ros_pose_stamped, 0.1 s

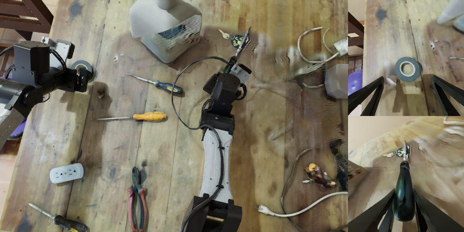R 695 -326 27, 81 -20 -55, -38 -90 -23, 35. L 634 153 71, 58 -7 -81, -12 -99 0, 97. Camera 385 -163 744, 21 -1 -98, 11 -99 4
right_pose: {position: {x: 0.6948, y: -0.3257, z: 0.0274}, orientation: {x: -0.852, y: 0.224, z: -0.472, w: 0.008}}
right_gripper: {position: 0.0349}
left_pose: {position: {x: 0.6337, y: 0.1533, z: 0.0709}, orientation: {x: 0.949, y: -0.057, z: 0.309, w: 0.020}}
left_gripper: {position: 0.0971}

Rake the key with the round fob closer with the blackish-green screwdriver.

right_pose: {position: {x: 0.6910, y: -0.3336, z: 0.0244}, orientation: {x: -0.850, y: 0.238, z: -0.469, w: -0.010}}
right_gripper: {position: 0.0000}
left_pose: {position: {x: 0.6336, y: 0.1533, z: 0.0708}, orientation: {x: 0.949, y: -0.057, z: 0.308, w: 0.020}}
left_gripper: {position: 0.0973}
